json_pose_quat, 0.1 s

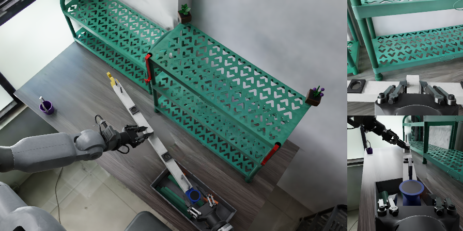R 402 68 87, 29 89 -36, 95 -31 -1, 64. L 490 346 125, 78 -24 -58, -31 -95 -1, 26. Camera 155 -40 1320, 34 27 -90, 62 -79 0
{"right": {"position": [0.402, 0.068, 0.087], "rotation": [0.335, -0.670, -0.481, -0.455], "gripper": 0.064}, "left": {"position": [0.490, 0.346, 0.125], "rotation": [0.066, 0.879, -0.140, 0.452], "gripper": 0.026}}

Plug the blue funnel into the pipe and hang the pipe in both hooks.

{"right": {"position": [0.398, 0.040, 0.099], "rotation": [0.334, -0.673, -0.481, -0.452]}, "left": {"position": [0.494, 0.344, 0.133], "rotation": [0.068, 0.877, -0.139, 0.456], "gripper": 0.000}}
